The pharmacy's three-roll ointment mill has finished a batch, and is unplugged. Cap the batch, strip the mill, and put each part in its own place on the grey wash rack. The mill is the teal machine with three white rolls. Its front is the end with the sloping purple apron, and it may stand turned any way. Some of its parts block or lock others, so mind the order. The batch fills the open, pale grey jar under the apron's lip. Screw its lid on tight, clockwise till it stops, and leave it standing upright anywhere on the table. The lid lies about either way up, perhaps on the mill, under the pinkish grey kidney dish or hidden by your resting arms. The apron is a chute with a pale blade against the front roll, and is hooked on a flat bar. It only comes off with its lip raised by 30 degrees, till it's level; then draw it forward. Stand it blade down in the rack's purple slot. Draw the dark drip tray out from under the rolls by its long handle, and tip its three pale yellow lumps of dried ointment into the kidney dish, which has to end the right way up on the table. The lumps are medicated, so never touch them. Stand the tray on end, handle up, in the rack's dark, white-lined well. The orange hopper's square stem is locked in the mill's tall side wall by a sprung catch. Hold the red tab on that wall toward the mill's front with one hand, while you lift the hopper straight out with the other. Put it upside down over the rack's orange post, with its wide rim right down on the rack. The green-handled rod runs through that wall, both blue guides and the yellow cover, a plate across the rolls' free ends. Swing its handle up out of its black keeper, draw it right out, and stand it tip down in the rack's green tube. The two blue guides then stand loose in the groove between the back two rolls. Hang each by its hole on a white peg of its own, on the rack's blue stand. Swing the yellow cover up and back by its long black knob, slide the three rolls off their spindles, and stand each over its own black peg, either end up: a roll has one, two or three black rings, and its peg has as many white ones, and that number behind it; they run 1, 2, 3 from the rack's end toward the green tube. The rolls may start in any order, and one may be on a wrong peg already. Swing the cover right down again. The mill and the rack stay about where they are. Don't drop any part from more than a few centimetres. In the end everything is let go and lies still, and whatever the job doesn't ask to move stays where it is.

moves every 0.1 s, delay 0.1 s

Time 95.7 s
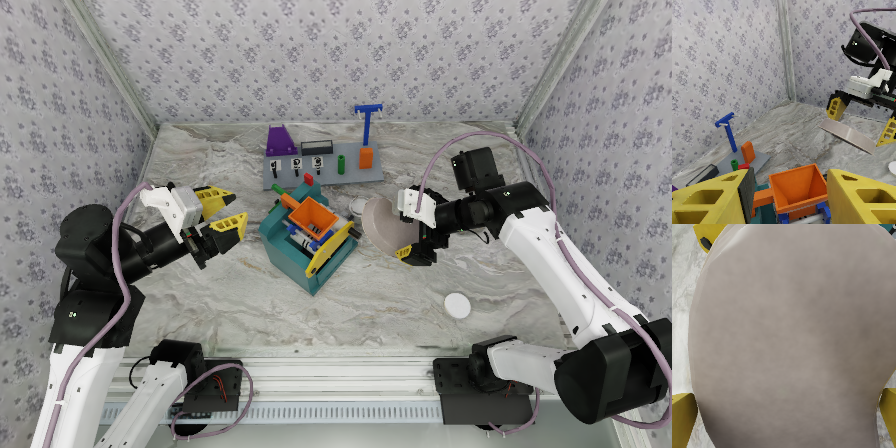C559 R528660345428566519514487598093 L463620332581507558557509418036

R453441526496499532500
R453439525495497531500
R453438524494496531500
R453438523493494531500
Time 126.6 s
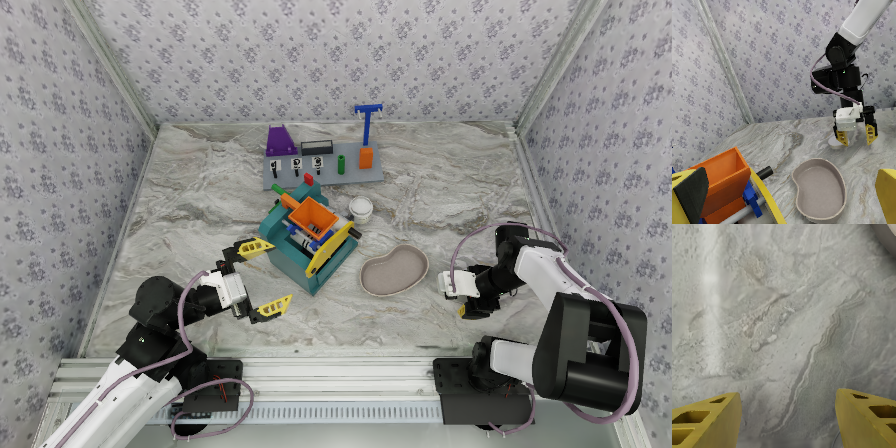C559 R570708322466594502498498600057 L477649317594492534535528411085

R523483516497513501518
R517491510496509501500
R516494510497509501500
R515496510497508501500
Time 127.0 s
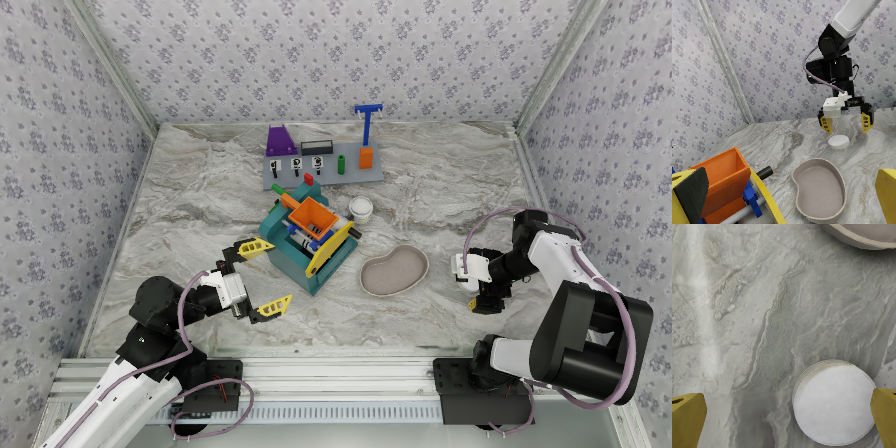C559 R576703328467594506508497600084 L477649317594492534535528411085

R517495513497510501500
R513496510498508501500
R511498508498507501500
R510499507498506501500
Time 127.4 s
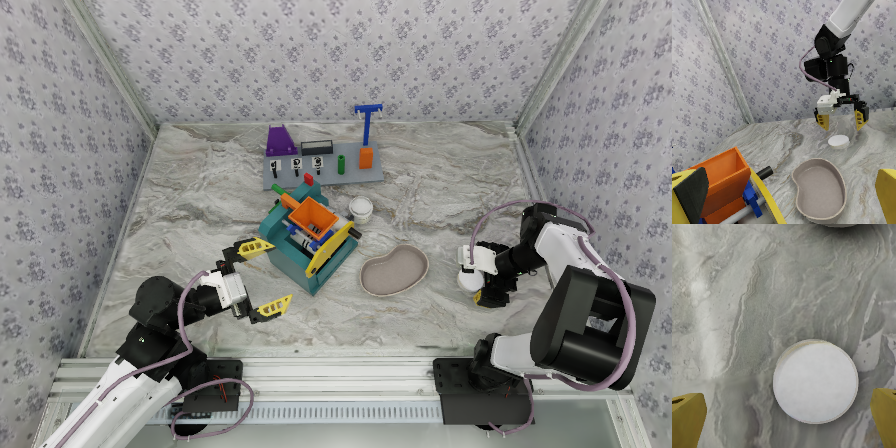C559 R580702331467594507515498599084 L477649317594492534535528411085

R511499509498507500500
R511499509499507500500
R511499509500507500500
R512500510500506500500
